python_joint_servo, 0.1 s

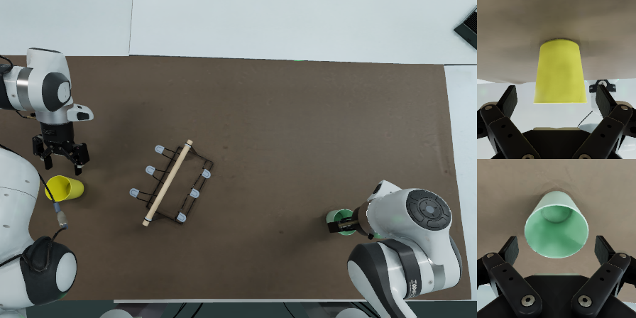R joints 8 -16 3 -145 1 120 0, 377 -326 99, -16 -3 -99, 20 -98 0, 88. L joints -2 54 4 -56 13 57 19, 526 523 74, -81 16 -57, -20 -98 1, 88. Camera 457 13 865, 14 -2 -99, 0 -100 2
right.servo_j([0.140, -0.276, 0.052, -2.530, 0.016, 2.092, -0.001])
right.gripper.move(0.088)
left.servo_j([-0.039, 0.939, 0.078, -0.974, 0.221, 0.996, 0.334])
left.gripper.move(0.088)

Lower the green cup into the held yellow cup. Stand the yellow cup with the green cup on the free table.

right.servo_j([0.140, -0.241, 0.053, -2.544, 0.015, 2.134, 0.000])
left.servo_j([-0.035, 0.811, 0.076, -1.229, 0.208, 1.130, 0.292])
